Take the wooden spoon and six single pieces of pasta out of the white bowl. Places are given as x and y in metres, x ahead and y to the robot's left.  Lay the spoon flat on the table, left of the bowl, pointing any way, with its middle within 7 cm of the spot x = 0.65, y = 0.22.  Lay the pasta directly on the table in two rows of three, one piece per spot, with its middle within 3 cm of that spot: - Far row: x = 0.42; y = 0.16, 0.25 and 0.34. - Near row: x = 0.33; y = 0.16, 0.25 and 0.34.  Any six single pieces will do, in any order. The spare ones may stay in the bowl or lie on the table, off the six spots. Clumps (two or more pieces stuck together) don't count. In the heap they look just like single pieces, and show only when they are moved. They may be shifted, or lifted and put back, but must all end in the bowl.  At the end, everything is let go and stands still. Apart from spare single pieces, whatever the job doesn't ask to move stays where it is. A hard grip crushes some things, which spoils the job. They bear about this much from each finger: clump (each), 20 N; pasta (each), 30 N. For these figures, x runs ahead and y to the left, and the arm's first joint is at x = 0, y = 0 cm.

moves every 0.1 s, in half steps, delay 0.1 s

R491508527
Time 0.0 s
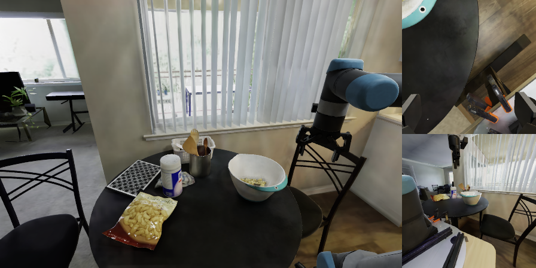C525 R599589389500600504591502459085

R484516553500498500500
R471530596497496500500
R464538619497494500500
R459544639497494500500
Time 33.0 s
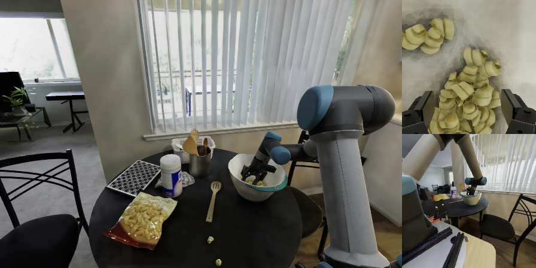C525 R564673461465594494408465483062

R501504499
R501504499
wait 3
R496522499
R489544498
R484550496
R484538496
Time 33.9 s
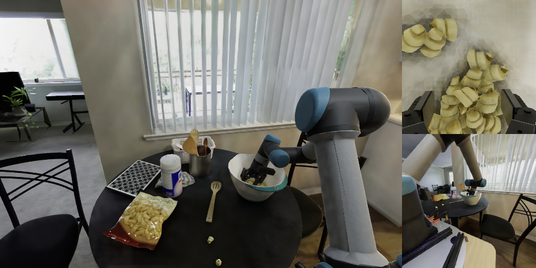C525 R563678461465594494408465483062

R491518498
R494508497
hold
hold
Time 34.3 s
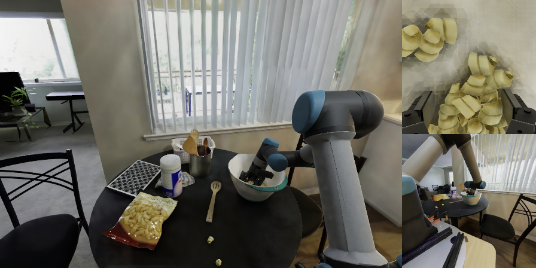C525 R562681460465594494408465483062

R497500497499500501492
R497500497499502501492
R499500499499502501492
hold
hold
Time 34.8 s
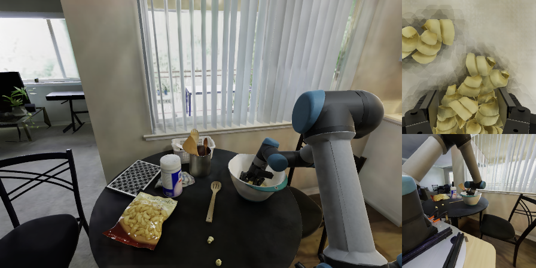C525 R562681460465593494408464484054

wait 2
R501490499
R503482497
R504468498
R506460497
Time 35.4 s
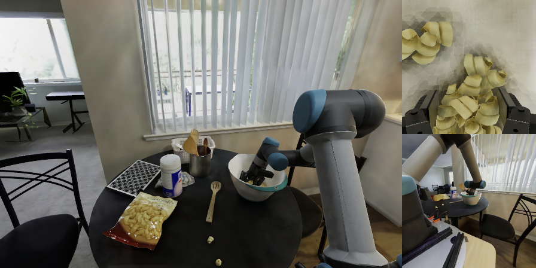C525 R562680460464593493408464484054

R504470498
R503484500
R503496503
R501496501
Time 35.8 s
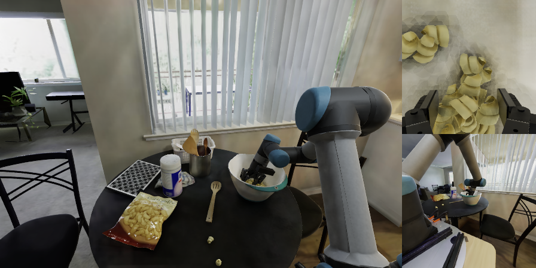C525 R562676459464593493408464484054

R501496501
R500496503
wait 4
R506498503500520497500
R510500504500542497500
R520500505500578497500
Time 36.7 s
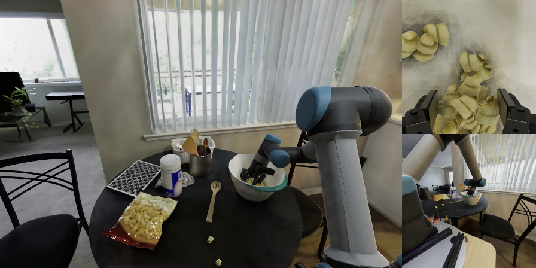C525 R563675460465593496407464490054

R526502507499596499500
R530500509497610497500
R530502509497610497500
R530502506497612497500
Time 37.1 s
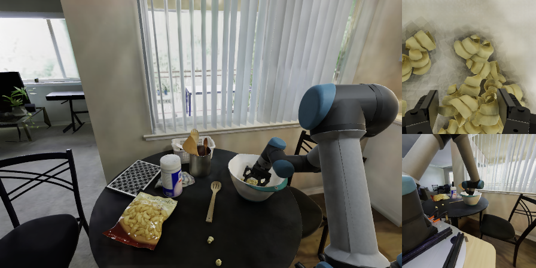C525 R568675461470594516418466546054

R528502505497610497500
R523504505497606497500
R517504502497600497500
R513522501497562497500
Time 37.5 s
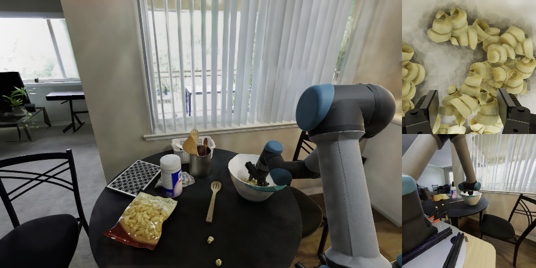C525 R573676463488595530466468589054

R511536500499526499500
R507532501
R503516500
R499506499
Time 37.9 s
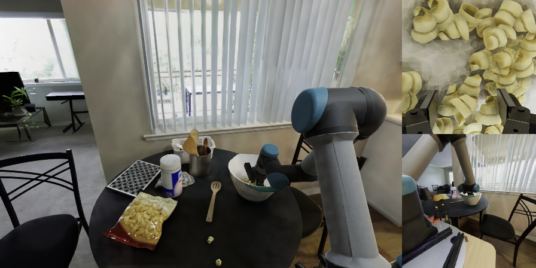C525 R575679463495595531484469594054

R499506499
R500506497
hold
hold
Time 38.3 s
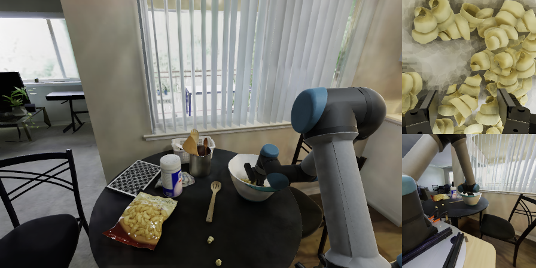C525 R575680463495595531484469594054

R500500500500500500507
R500498500500500500507
R496482499500500500507
R493466496
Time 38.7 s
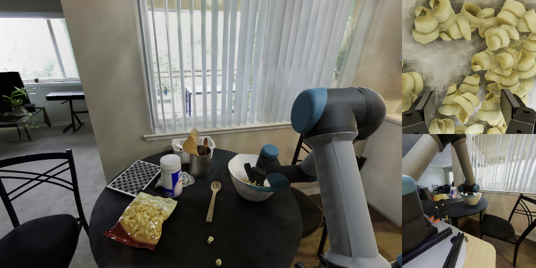C525 R575680463495595530484469594060

R488452495
R490448493
R493466496
R497482497
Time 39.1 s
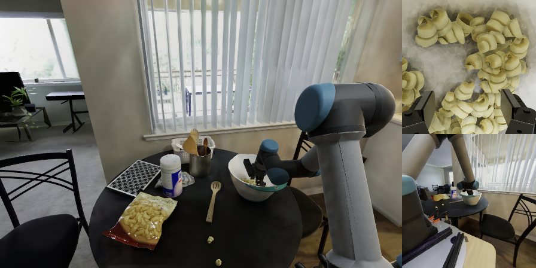C525 R573674462495595530484469594061

hold
hold
hold
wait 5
R494502495486508501463
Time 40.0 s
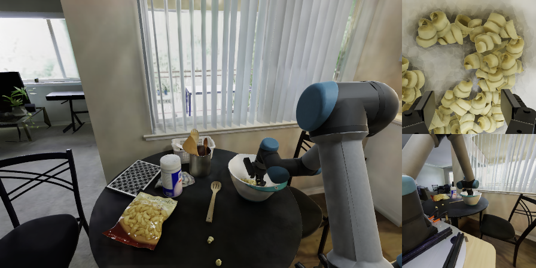C525 R573671462495595531484469594061

R488504489473516502463
R478504482451528506464
R472506477439536507480
R469506477432540508500
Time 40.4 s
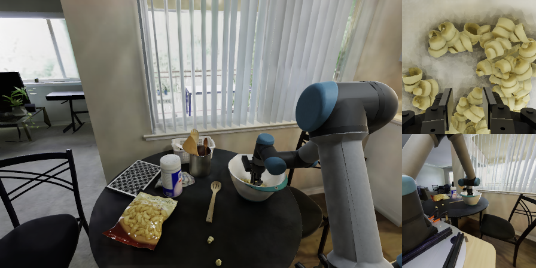C525 R570672459495599510496490599026

R471508476437540507500
R478506482451530506500
R484506488465522503500
R494506497485510502500
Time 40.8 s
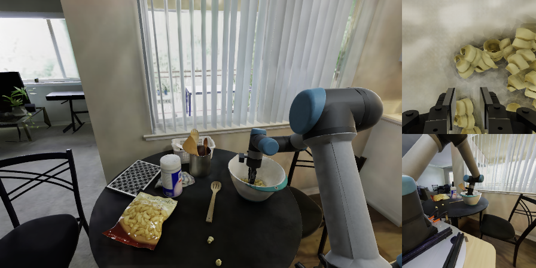C525 R565673454490596475518527595024

R499506501494504500500
R503504503
R503504503
R501504501
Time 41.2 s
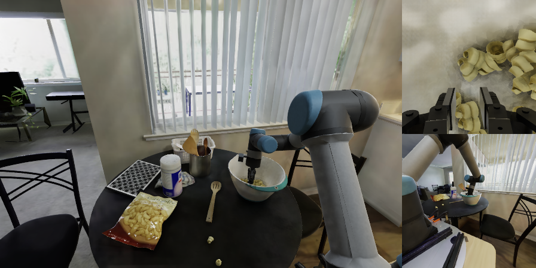C525 R565673454489595471520531593024

R501504501
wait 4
R498522496
R495544490499498501500
R495548487
R495538487
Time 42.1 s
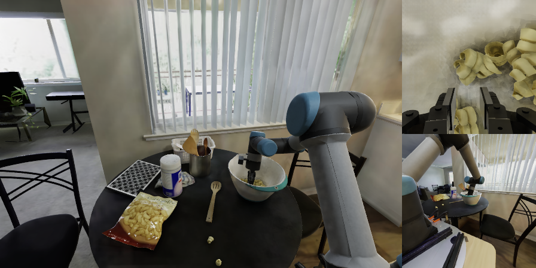C525 R565678453488595470520531593024

R494520492
R494510495
R491502498
R489500498
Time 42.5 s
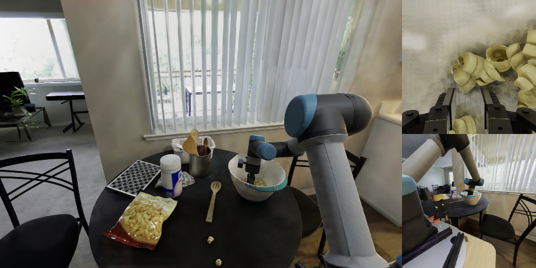C525 R564682453488595470519532593024

R487500499
R486500501
R490502499
R493500499
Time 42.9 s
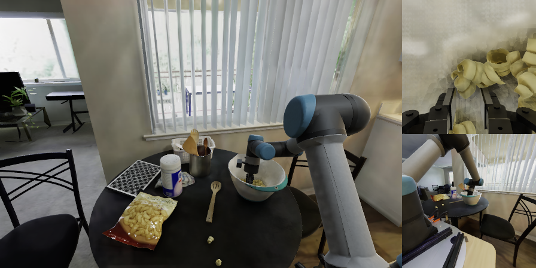C525 R562682453488595470519532593024

R497500497
hold
R497500497
R497500497
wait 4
R499500499499500501494
R500500500499500501494
R500500500500500500494
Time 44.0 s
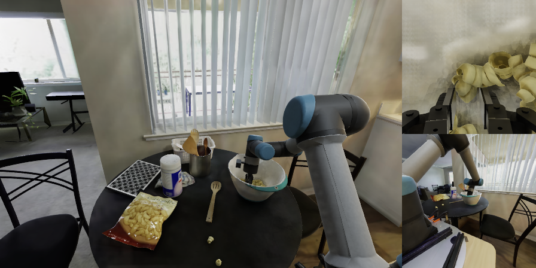C525 R562682453488594470519532593021

hold
hold
hold
hold
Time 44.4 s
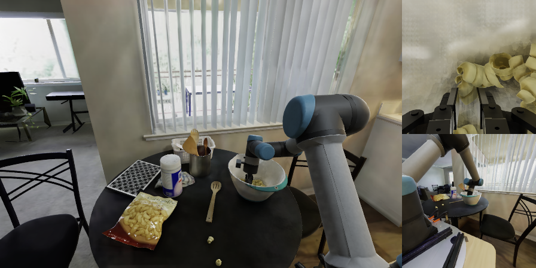C525 R562682453488595470519532593017

R508494500
R515486498
R514468499504500498500
R506454500507500498500
R497422500521500492500
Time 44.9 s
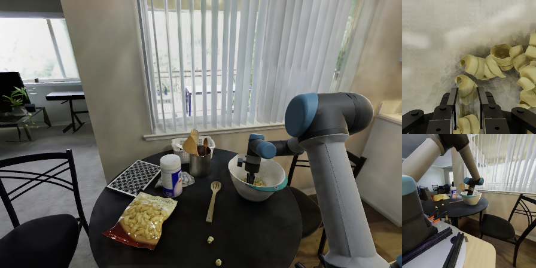C525 R563678452488595471519531593017

R490396499533500487500
R487394499536500484500
R489412498531500487500
R493452499517500494500
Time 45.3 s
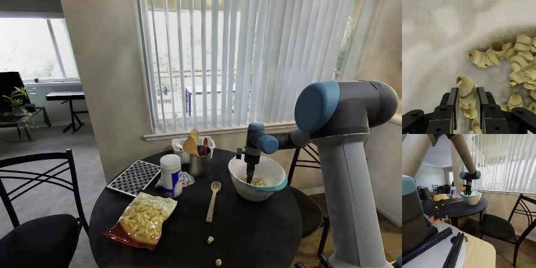C525 R562662452495599488521512597017

R496478499508500497500
hold
hold
hold
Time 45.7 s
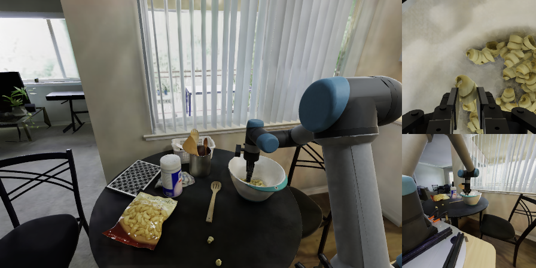C525 R562658452498600494521507598017

hold
R503470497503500500500
R505442494507500498500
R509394487508494497500
R511368483510488495500
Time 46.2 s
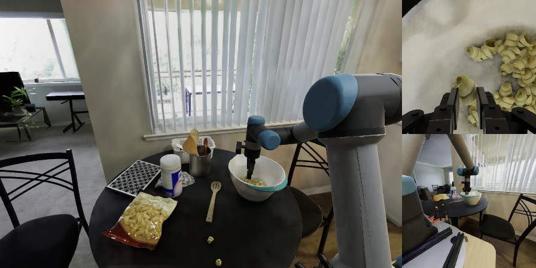C525 R562651451498600496521504598017

R496392436506480497500
R478436395504478498500
R463484360500476500500
R459498356501476501500
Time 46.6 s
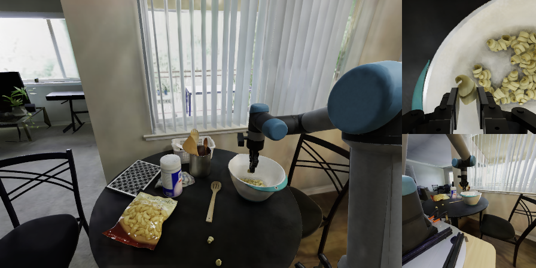C525 R560635438500600499510501600017

R459510353500476500500
R457508352501478501500
R459508353500478500500
R459508350500478500500
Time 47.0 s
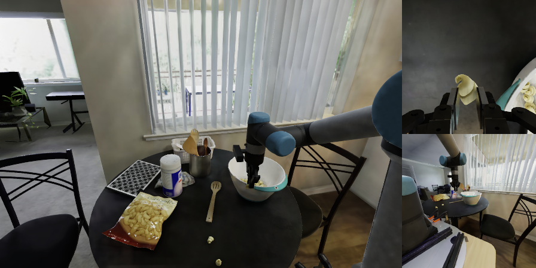C525 R553636411500600500495500600017

R459524356501474499500
R459538359501472499500
R466578384500472500500
R472606406500476500500
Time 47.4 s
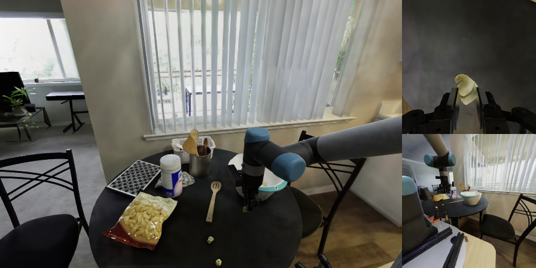C525 R545642384500600500479500598017

R482636437500476500500
R487644452500476500500
R493642472500480500500
R494632480500488500500
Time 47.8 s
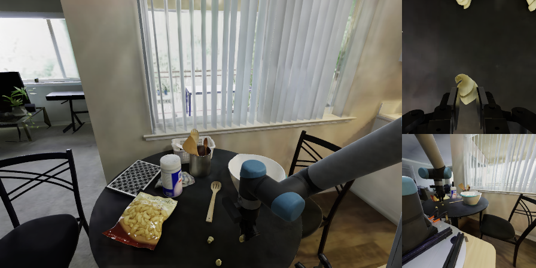C525 R542665373500600500464500593017

R498596490
R500566494
R501528499
R501514499
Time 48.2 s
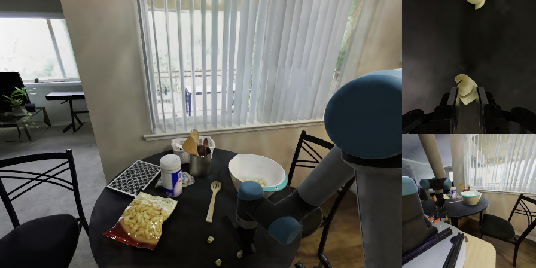C525 R541682371500600501461499592017

hold
hold
R501500499499500499512
R501498499499500499512
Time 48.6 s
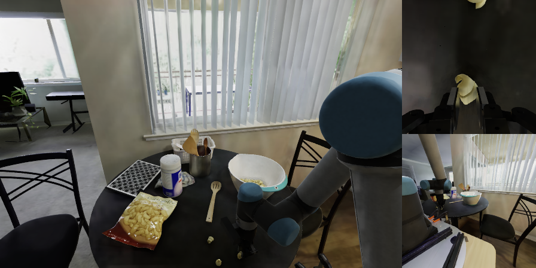C525 R541682371500600500461500592018

R500498500500500500512
hold
hold
hold
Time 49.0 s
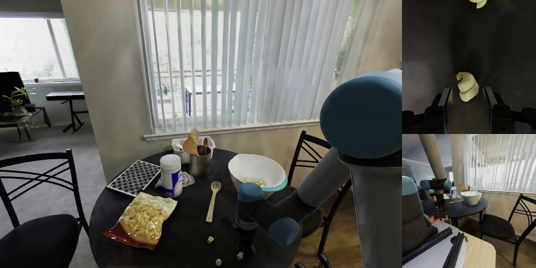C525 R541682371500600500461500592030

hold
R500468500500500500494
R500438500500500500494
R502390510500494500494
R504366520500490500500
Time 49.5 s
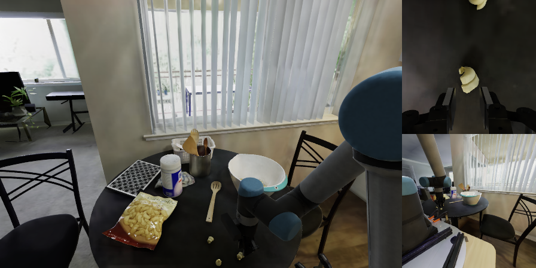C525 R542675371501600500461500592024

R510348536501484501500
R513350545501482501500
R523370576501478501500
R529388601500476500500
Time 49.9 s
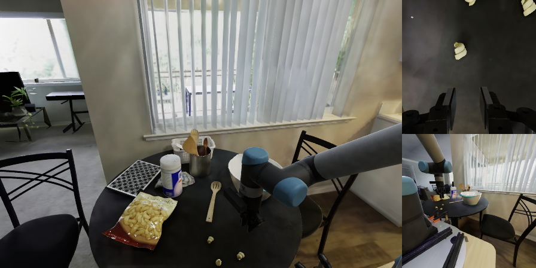C525 R543652376500600500453500588024

R540432630500476500500
R546460641500478500500
R550486650500478500500
R551488651500480500500
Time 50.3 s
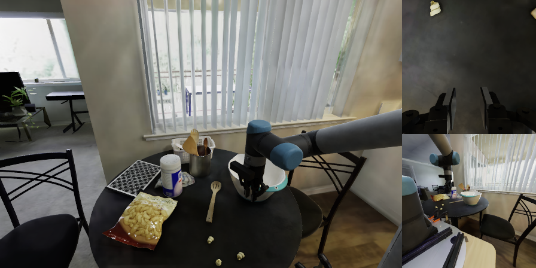C525 R551637400500600500439500579024

R550490650500480500500
R550490650500480500500
R550492650500478500500
R550492650500478500500
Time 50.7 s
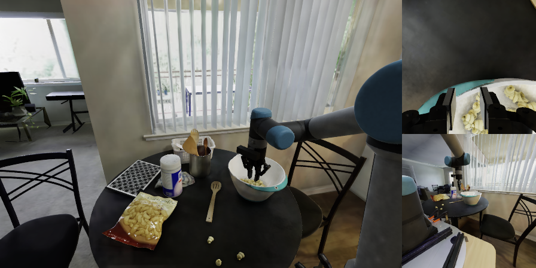C525 R560635428500600500429500570024

R539524640495478514500
R529556630490478526500
R506608588479482546500
R491634551475484556500
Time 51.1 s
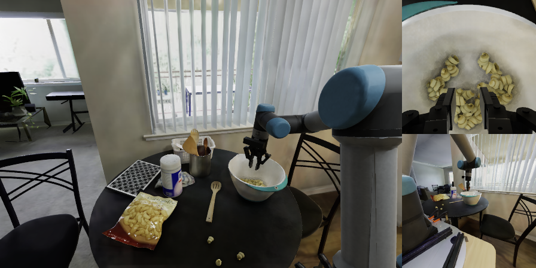C525 R566641453490599496420494559024

R477648516471488561500
R476642508473492559500
R480610501479496543500
R486580498484500532500
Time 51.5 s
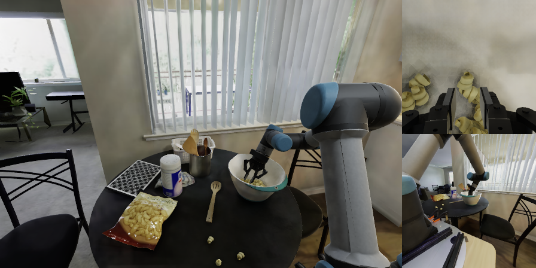C525 R563663457459589479420477556024

R494538497493500513500
R500516500497500506500
hold
hold
